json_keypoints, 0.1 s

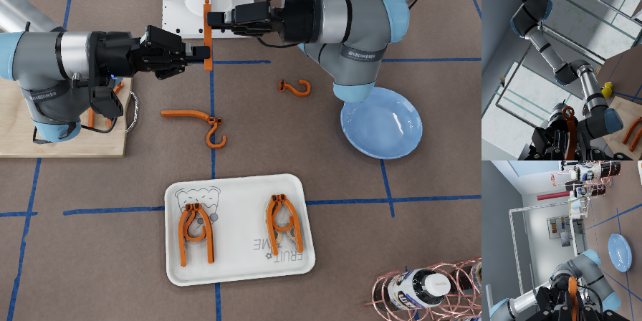R 428 -20 303, 1 100 0, -17 0 -99, 10. L 368 6 318, -3 -100 -2, -50 3 -87, 25. Camera 857 -12 814, -41 8 -91, 7 100 6
{"right": {"points": [427.0, -140.3, 302.4, 430.9, -20.4, 317.4, 425.8, -20.3, 288.1]}, "left": {"points": [371.5, 125.5, 320.0, 357.4, 6.2, 298.3, 379.6, 4.9, 337.2]}}

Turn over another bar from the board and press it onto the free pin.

{"right": {"points": [426.9, -140.1, 302.5, 430.1, -20.2, 312.9, 426.6, -20.1, 292.8]}, "left": {"points": [368.8, 120.8, 320.5, 354.5, 1.5, 298.9, 376.6, 0.2, 337.7]}}
